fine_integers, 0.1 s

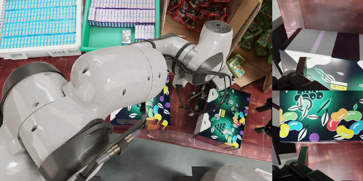R 242 -427 150, -6 46 -88, 91 -34 -24, 89. L 317 -227 157, -30 -12 -95, 91 -33 -25, 89. Camera 71 25 948, 34 0 -94, 1 -100 0
24236,-42748,14982,-22500,-14713,-2842,8880,31670,-22685,15672,-24514,-17730,4892,8880

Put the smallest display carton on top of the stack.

24619,-43439,14599,-22489,-14808,-2813,8880,32039,-23348,14964,-24632,-17642,4906,8880
